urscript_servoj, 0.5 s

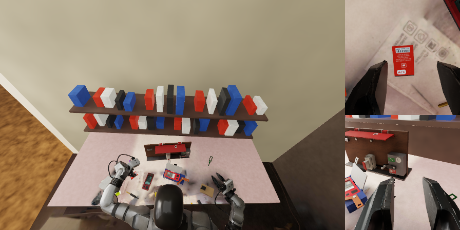R joints 18 -42 -51 -23 55 27 54, 237 -265 182, 84 54 -7, 54 -84 -1, 29. L joints -50 89 -34 -4 -24 57 -69, 271 275 65, 19 -24 -95, -75 -66 2, 53. Camera -69 12 1021, 70 1 -72, 4 -100 3
servoj([0.3192, -0.7282, -0.8869, -0.3942, 0.9681, 0.4780, 0.9385]) # right
rq_move(161) # right
servoj([-0.8706, 1.5463, -0.5876, -0.0620, -0.4192, 0.9895, -1.2109]) # left
rq_move(86) # left

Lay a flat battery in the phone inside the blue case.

rq_move(157) # right
servoj([-0.8574, 1.5647, -0.6037, -0.0286, -0.4006, 0.9871, -1.2140]) # left
rq_move(87) # left
